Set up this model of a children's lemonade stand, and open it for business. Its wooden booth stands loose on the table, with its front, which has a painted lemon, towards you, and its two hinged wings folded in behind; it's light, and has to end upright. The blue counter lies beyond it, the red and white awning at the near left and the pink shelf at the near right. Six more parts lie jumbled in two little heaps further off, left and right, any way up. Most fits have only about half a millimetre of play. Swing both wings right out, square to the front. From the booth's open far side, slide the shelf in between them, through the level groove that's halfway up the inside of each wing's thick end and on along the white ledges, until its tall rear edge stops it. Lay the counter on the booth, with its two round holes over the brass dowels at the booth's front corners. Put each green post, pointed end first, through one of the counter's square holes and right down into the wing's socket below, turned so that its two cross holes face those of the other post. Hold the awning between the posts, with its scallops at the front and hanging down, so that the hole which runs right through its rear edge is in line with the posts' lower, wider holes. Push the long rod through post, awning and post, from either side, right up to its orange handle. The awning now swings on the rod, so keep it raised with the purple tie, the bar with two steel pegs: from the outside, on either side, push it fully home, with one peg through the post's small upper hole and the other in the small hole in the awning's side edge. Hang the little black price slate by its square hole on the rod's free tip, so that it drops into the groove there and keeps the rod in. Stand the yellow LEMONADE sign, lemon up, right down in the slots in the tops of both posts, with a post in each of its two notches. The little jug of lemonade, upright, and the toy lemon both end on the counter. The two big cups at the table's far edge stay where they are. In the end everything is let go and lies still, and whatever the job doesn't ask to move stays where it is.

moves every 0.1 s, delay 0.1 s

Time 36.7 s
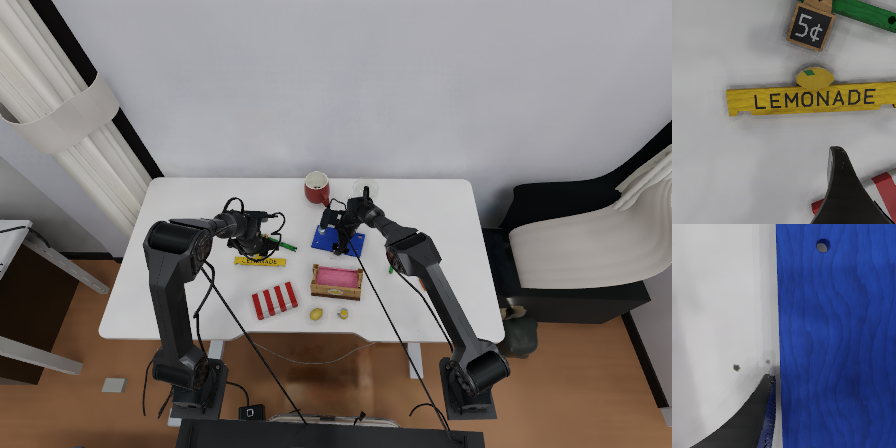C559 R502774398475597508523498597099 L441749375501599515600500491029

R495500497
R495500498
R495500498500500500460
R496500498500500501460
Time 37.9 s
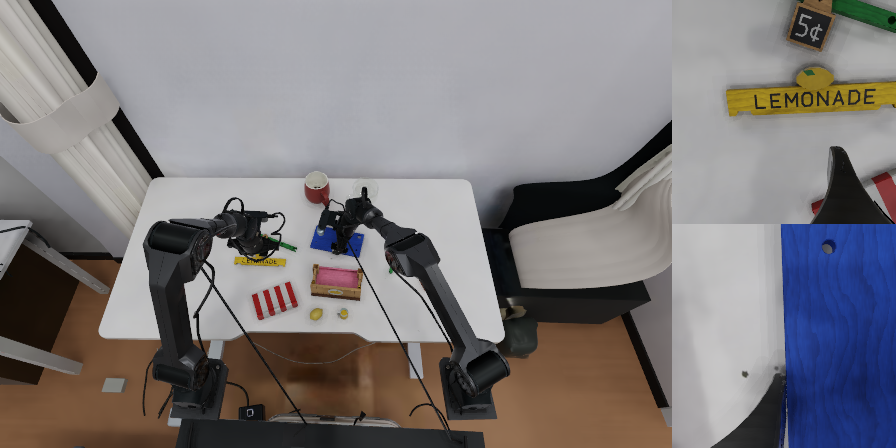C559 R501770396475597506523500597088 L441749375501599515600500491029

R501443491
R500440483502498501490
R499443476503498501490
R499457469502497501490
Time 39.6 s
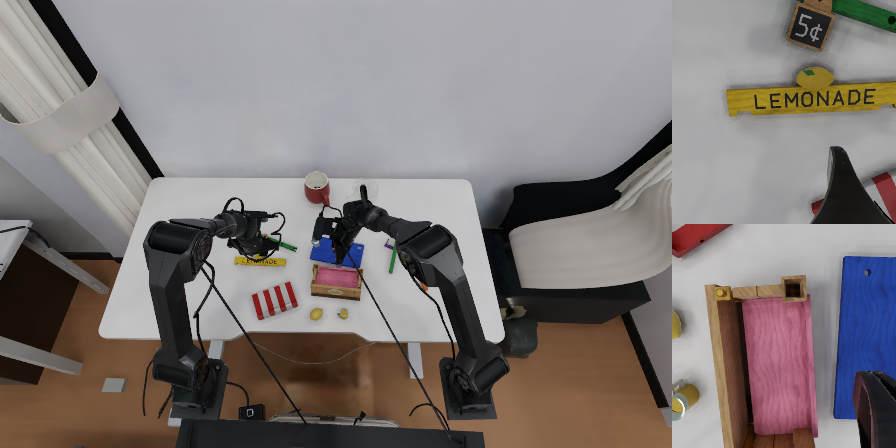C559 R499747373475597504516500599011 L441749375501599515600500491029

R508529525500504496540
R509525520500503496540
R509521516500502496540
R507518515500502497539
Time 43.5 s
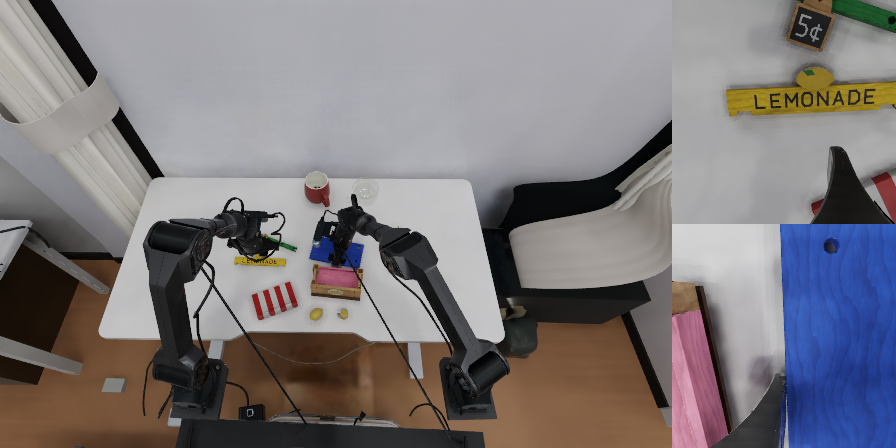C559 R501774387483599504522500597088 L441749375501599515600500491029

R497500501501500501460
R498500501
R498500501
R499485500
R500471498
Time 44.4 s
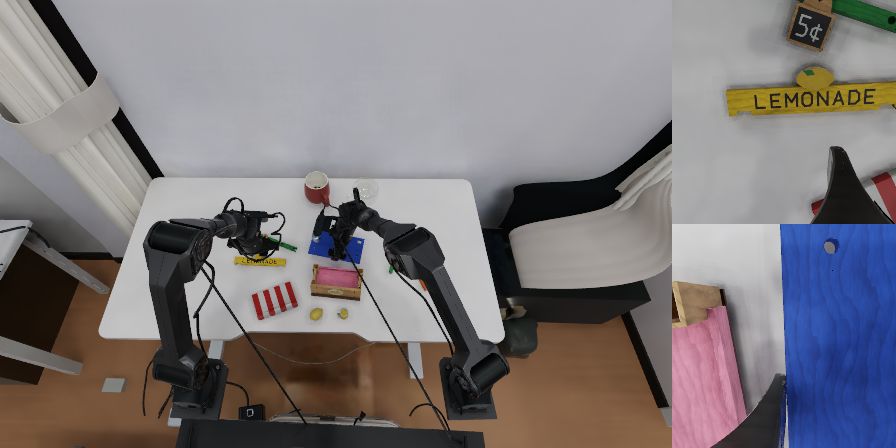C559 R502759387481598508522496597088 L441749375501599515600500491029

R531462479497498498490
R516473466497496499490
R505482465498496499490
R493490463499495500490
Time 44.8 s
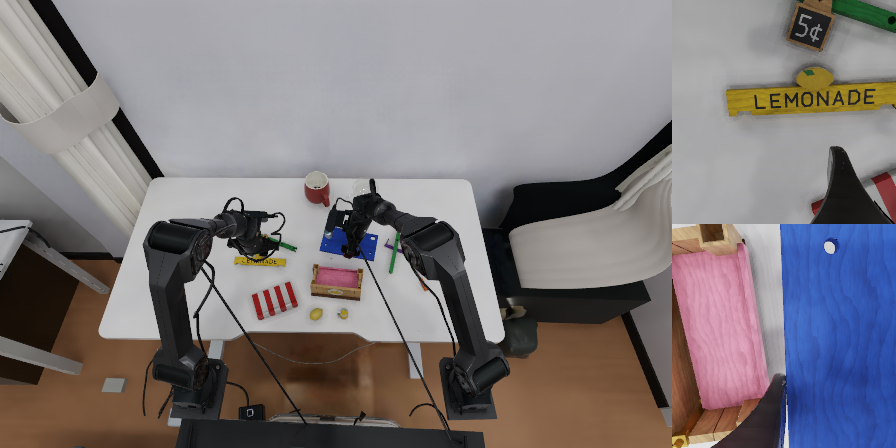C559 R510749379483598506520498598088 L441749375501599515600500491029

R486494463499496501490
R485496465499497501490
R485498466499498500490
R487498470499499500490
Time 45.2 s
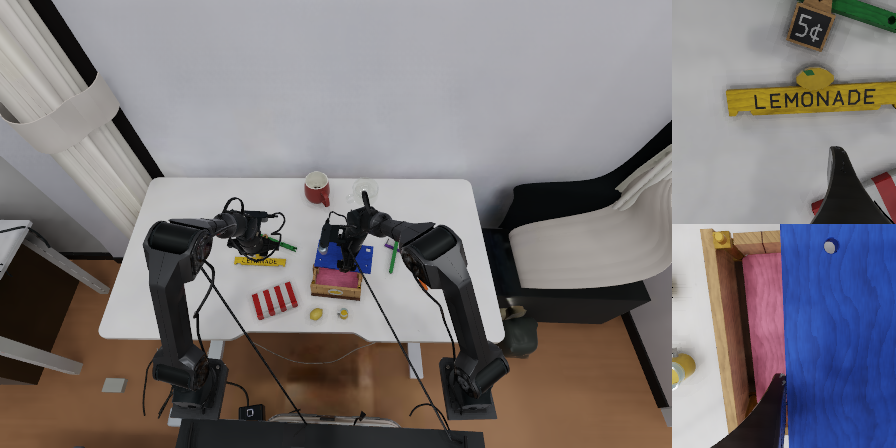C559 R505749367483598505515497599088 L441749375501599515600500491029

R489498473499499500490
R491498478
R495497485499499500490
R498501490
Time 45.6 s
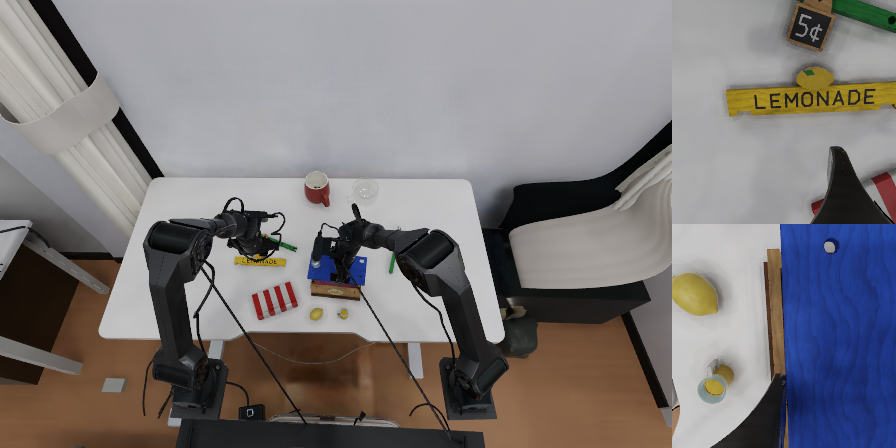C559 R500750360482598505513497599088 L441749375501599515600500491029

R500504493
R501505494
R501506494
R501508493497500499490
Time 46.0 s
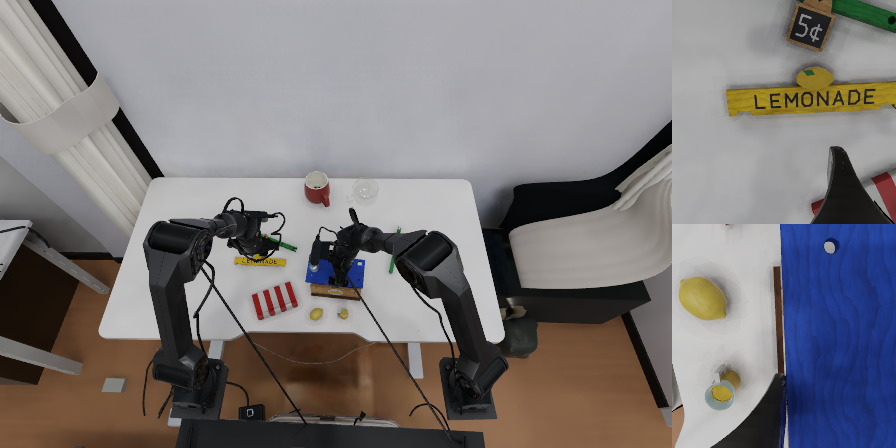C559 R499751359481598507512496599088 L441749375501599515600500491029

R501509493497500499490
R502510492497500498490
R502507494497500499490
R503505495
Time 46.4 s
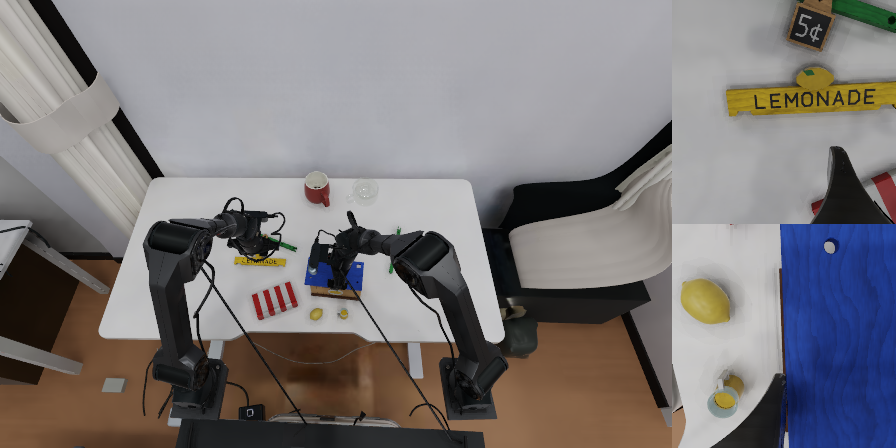C559 R498753358482598506512496599088 L441749375501599515600500491029

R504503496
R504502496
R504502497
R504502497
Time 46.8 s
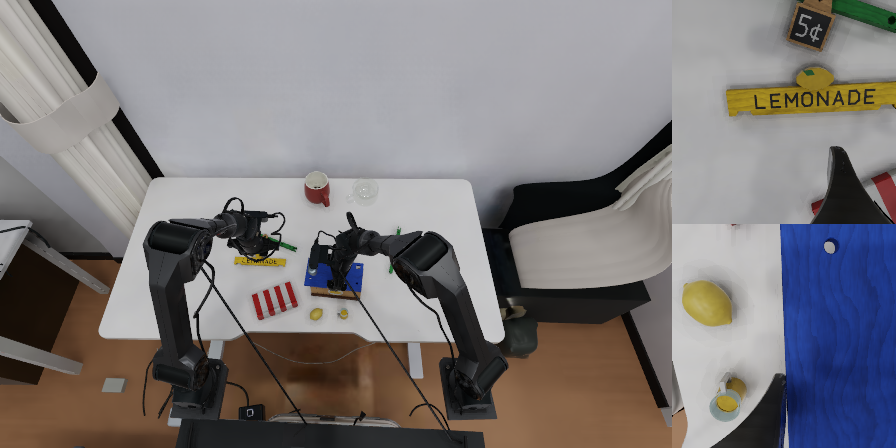C559 R498753357481598506512497599088 L441749375501599515600500491029

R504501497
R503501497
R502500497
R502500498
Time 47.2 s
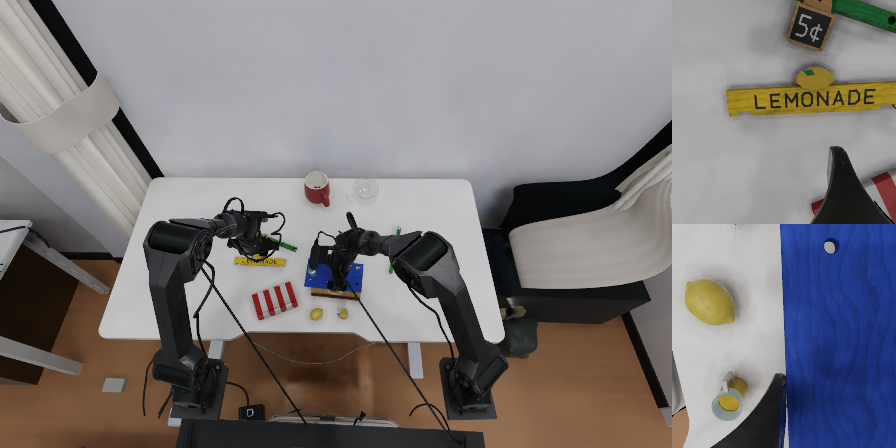C559 R498754357482598505512498599088 L441749375501599515600500491029

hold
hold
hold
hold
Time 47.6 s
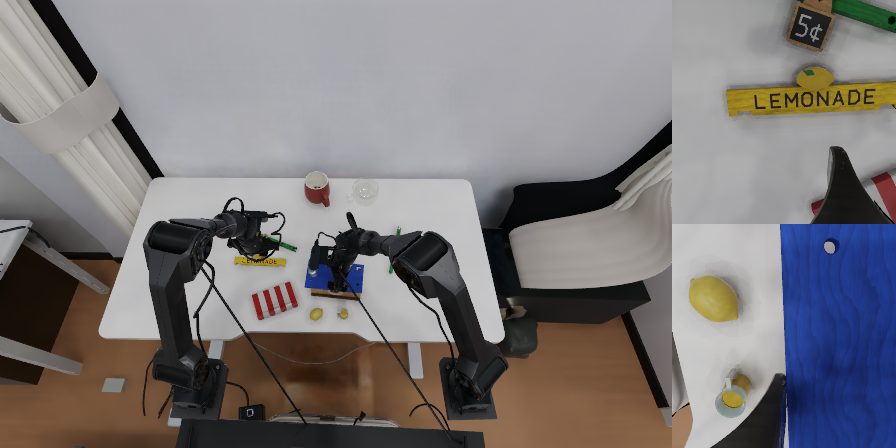C559 R499754356482598504512498599088 L441749375501599515600500491029

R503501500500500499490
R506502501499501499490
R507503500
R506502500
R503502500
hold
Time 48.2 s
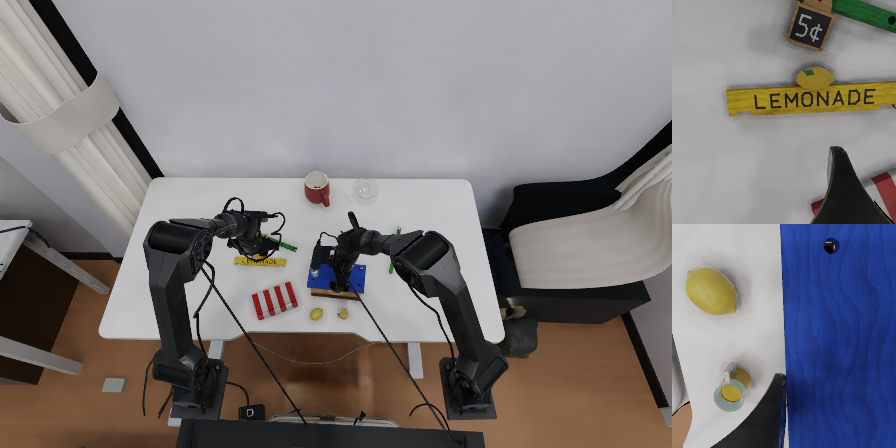C559 R500754356483598503512499599088 L441749375501599515600500491029

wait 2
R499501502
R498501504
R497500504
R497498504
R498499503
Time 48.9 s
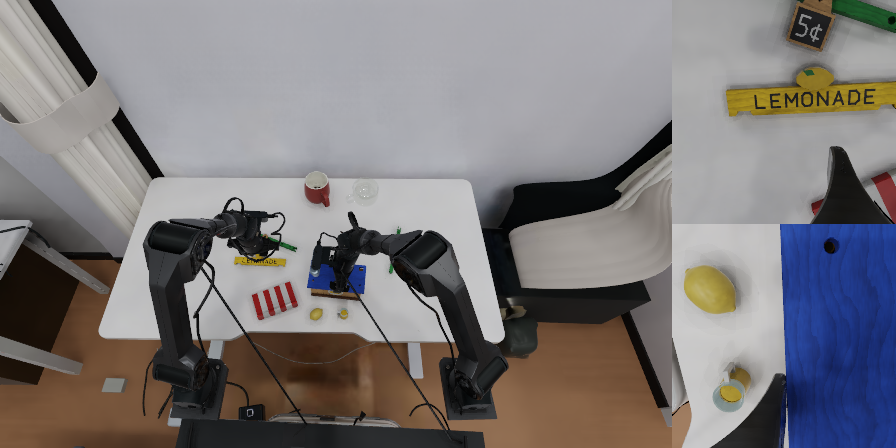C559 R500755357483599502512500599088 L441749375501599515600500491029

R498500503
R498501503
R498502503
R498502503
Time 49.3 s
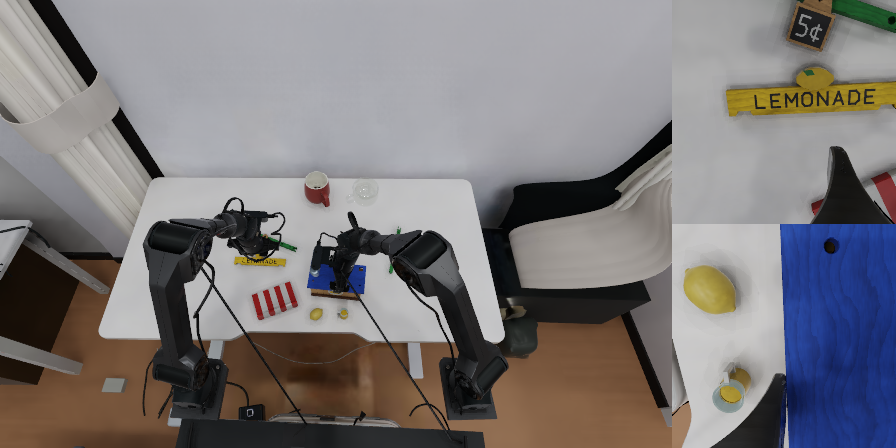C559 R500756356483599502513500599088 L441749375501599515600500491029

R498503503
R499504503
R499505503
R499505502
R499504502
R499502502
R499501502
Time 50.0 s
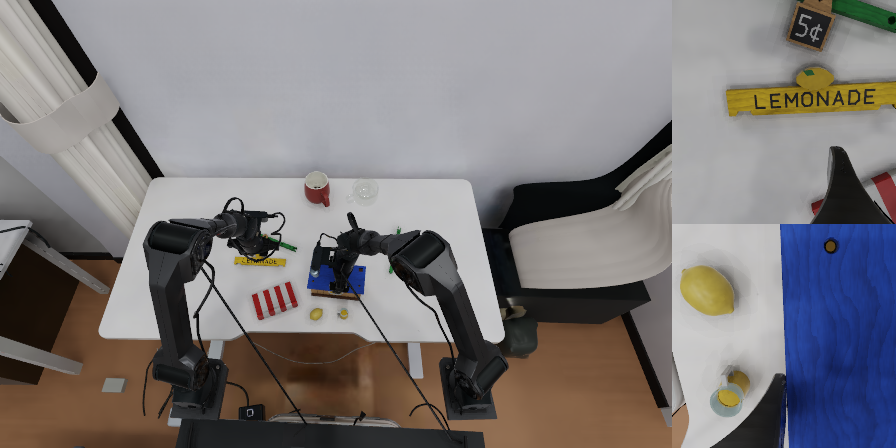C559 R500757357483599502512500599088 L441749375501599515600500491029

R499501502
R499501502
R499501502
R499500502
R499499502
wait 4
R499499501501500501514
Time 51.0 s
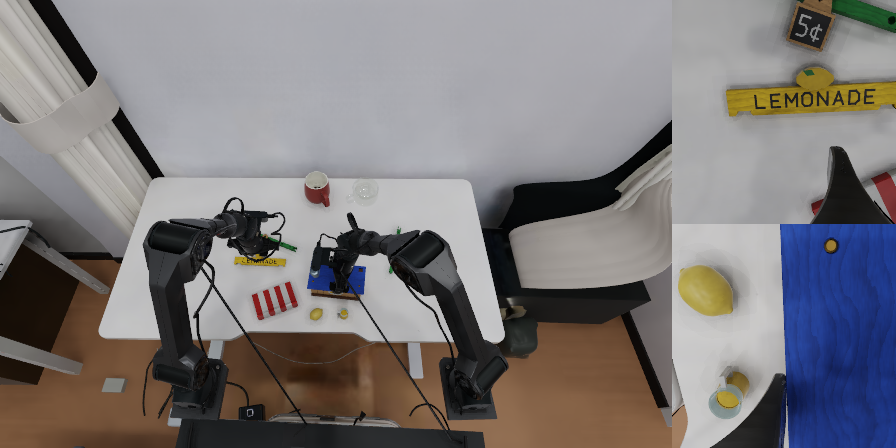C559 R500757357483599502512500599088 L441749375501599515600500491029

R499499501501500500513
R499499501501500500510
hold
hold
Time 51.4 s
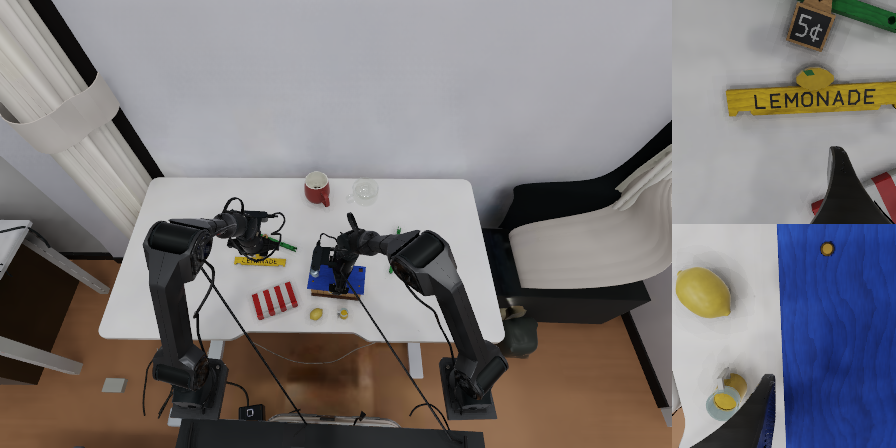C559 R500757357483599503512499599099 L441749375501599515600500491029

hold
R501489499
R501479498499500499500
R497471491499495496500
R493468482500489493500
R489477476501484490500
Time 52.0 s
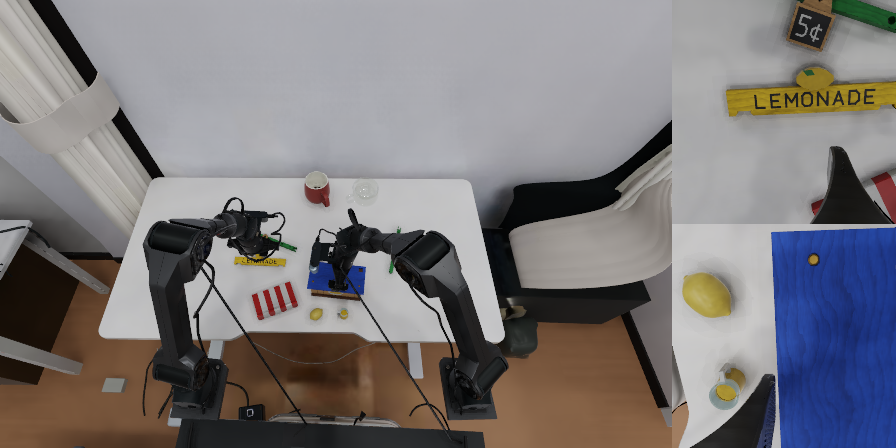C559 R498748356486599504506497600099 L441749375501599515600500491029

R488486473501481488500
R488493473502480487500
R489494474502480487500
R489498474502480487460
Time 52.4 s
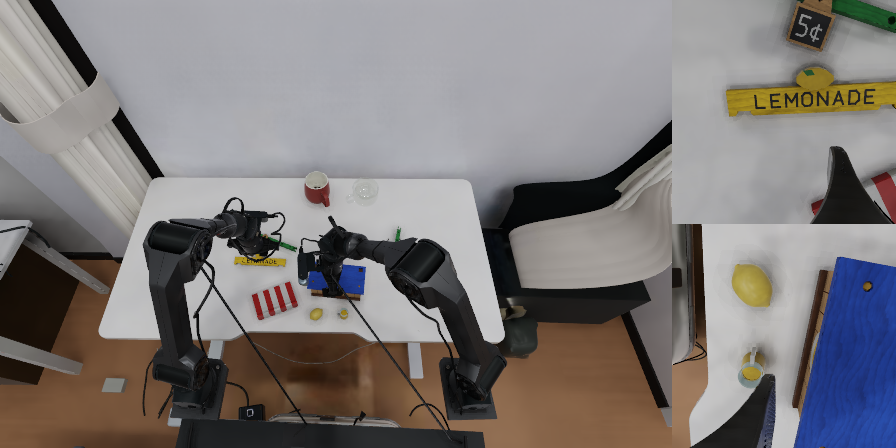C559 R493745349495600505485494599099 L441749375501599515600500491029

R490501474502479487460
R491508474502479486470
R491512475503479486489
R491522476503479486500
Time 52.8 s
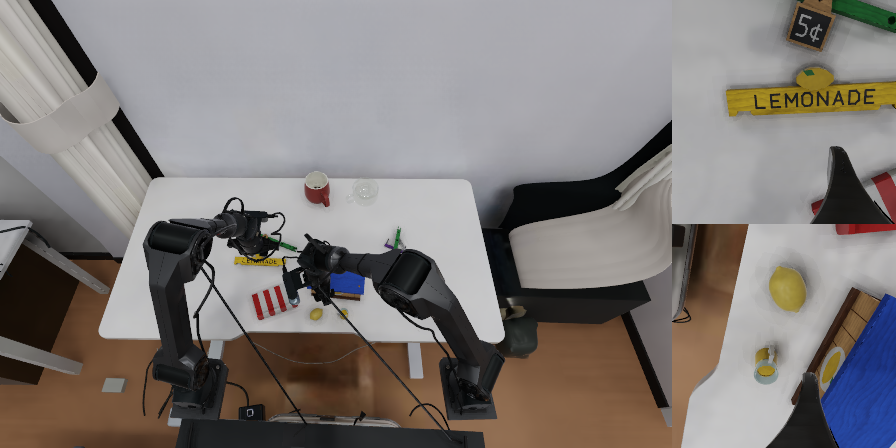C559 R488745342505599509463494593055 L441749375501599515600500491029

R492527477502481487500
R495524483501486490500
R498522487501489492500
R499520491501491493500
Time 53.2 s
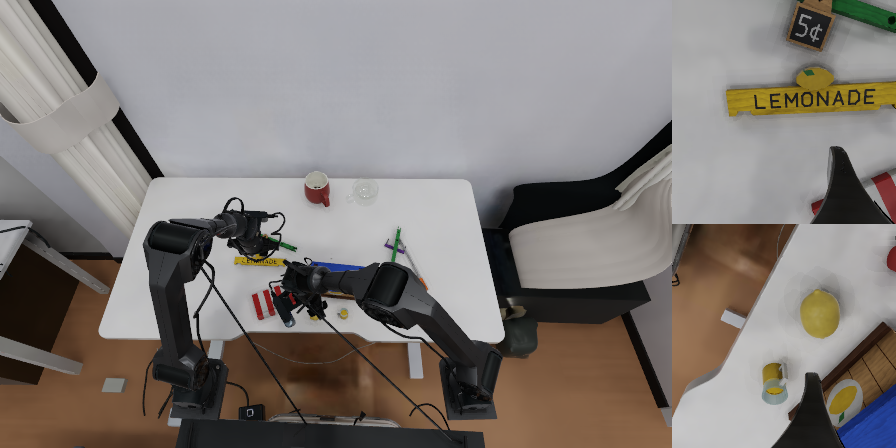C559 R484754336513598513446496584054 L441749375501599515600500491029

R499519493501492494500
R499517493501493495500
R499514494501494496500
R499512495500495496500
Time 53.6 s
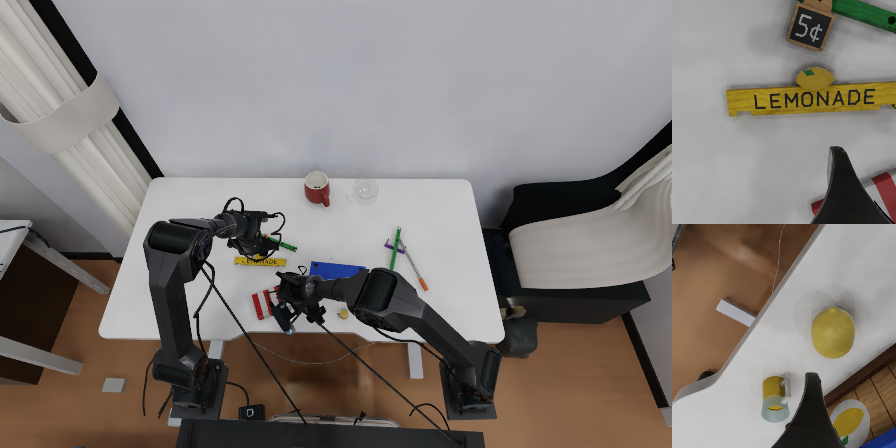C559 R483758334516598515441497581054 L441749375501599515600500491029

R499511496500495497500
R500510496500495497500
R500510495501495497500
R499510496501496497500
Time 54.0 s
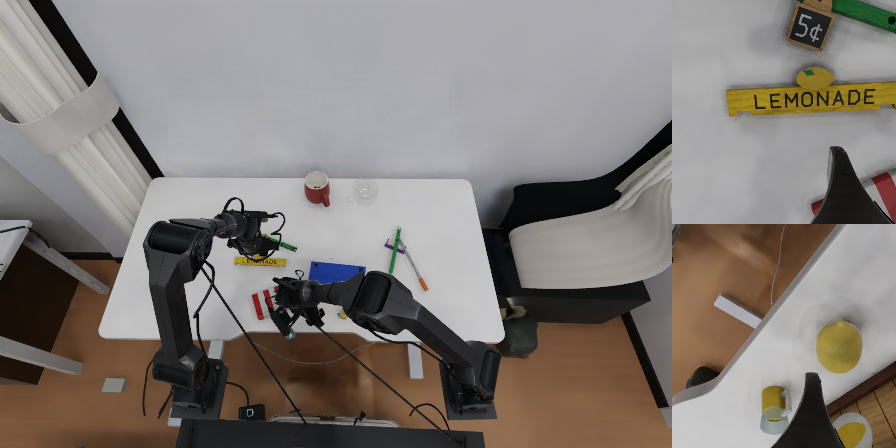C559 R483761333517597516438498579054 L441749375501599515600500491029

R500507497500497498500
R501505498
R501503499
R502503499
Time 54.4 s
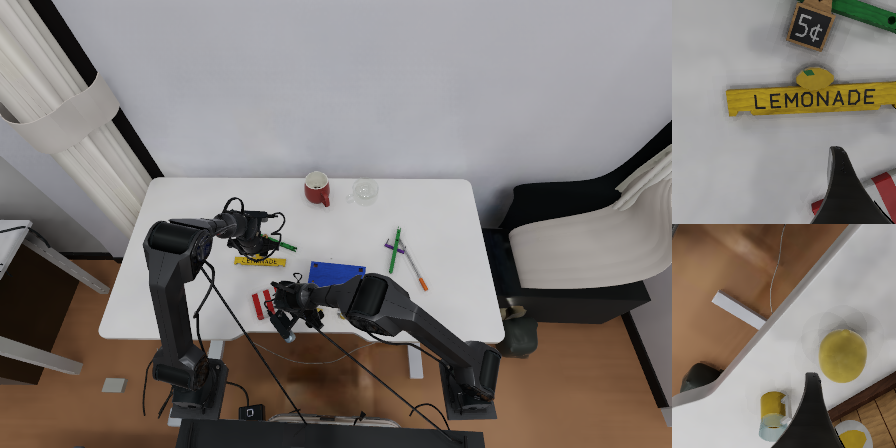C559 R482762333518597516437499578054 L441749375501599515600500491029

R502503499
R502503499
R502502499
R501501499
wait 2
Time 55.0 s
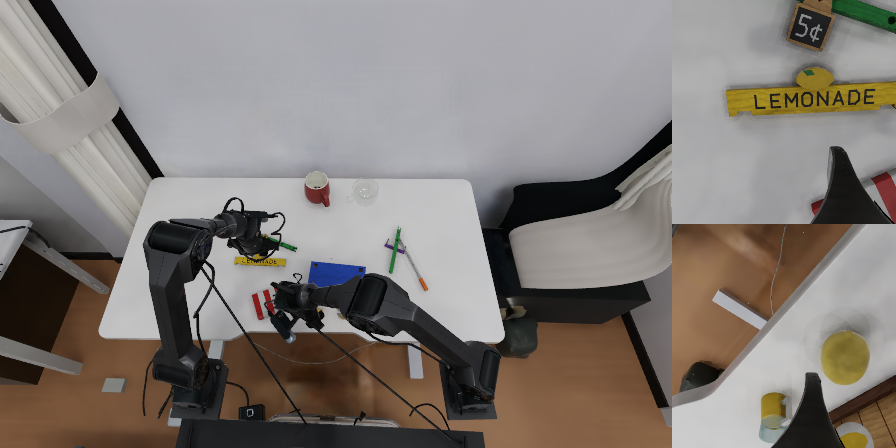C559 R482762333518597516436499577054 L441749375501599515600500491029

R505514502
R510528505500501499500
R510526505
R509520504
R507513504
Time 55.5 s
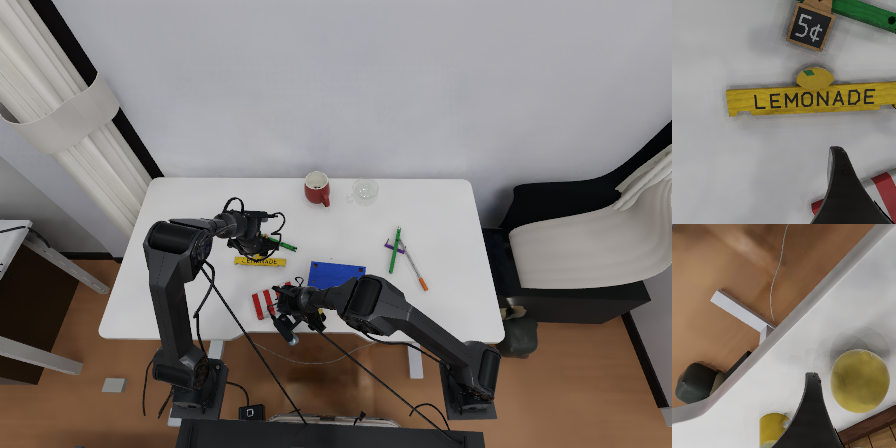C559 R484770333519597516435500576054 L441749375501599515600500491029

R505509503
R505507503
R504504503
R503502503
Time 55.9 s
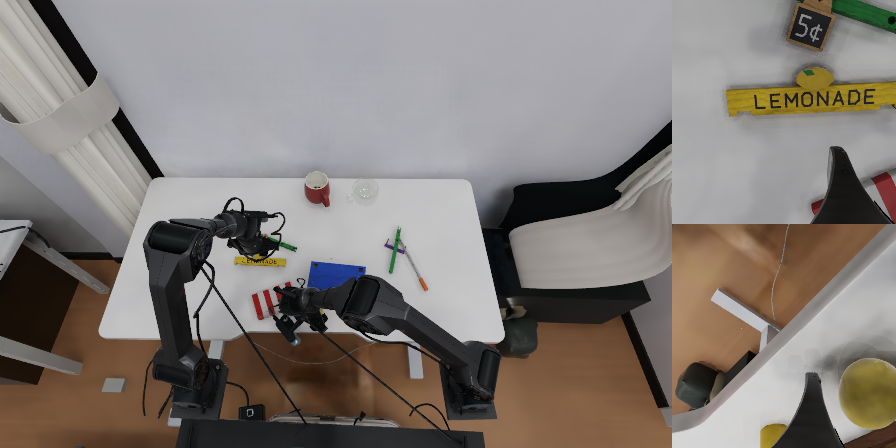C559 R485772333519597516435500576054 L441749375501599515600500491029

R503502502
R503501502
R503501502501502500460
R503501502501501500460
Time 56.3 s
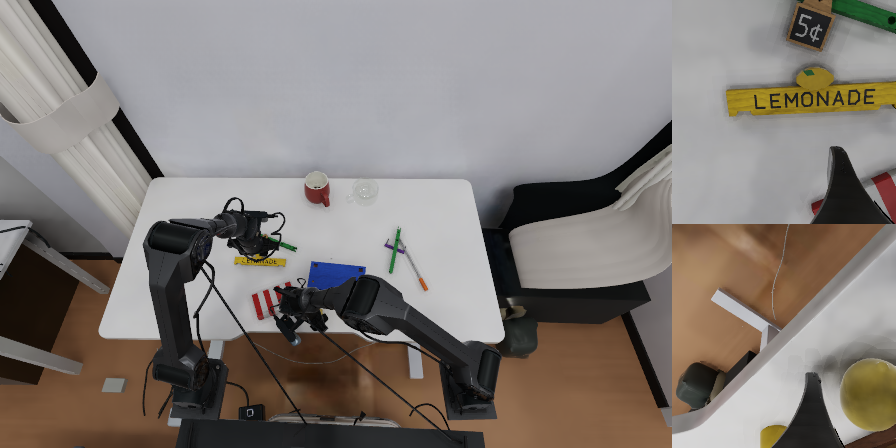C559 R485772334519597516436500577034 L441749375501599515600500491029

R502500501500501500461
R502500500500500500472
R502500500500500500473
R502500500500500500473
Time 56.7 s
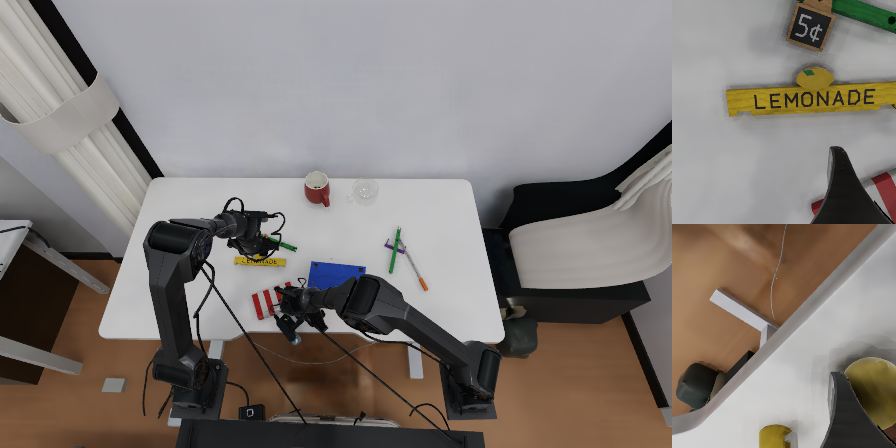C559 R485772334519597517436499577028 L441749375501599515600500491029

R502500500500500499473
hold
hold
R501486499
R502471498
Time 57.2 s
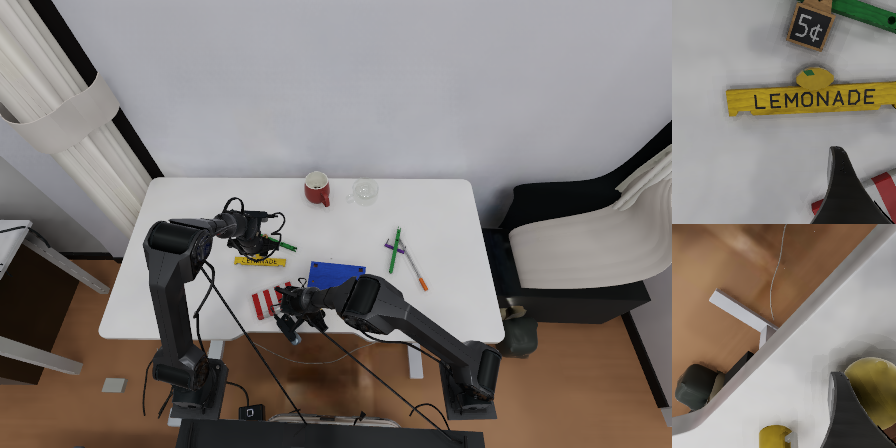C559 R485772334519597517436499577028 L441749375501599515600500491029

R503453502499498499490
R502441506499496499490
R505437513499492499490
R509438518499488499490
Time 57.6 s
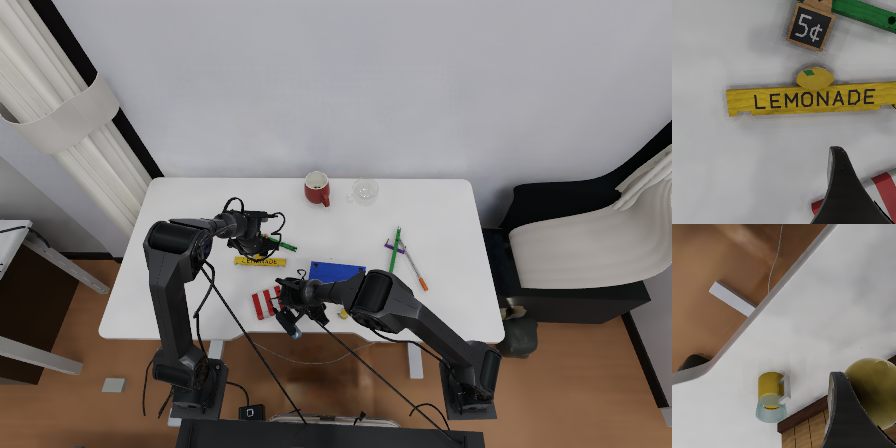C559 R486756337518597518433499575028 L441749375501599515600500491029

R512454526499483499490
R512470532500479500490
R509485523500484500490
R507497522500485500490
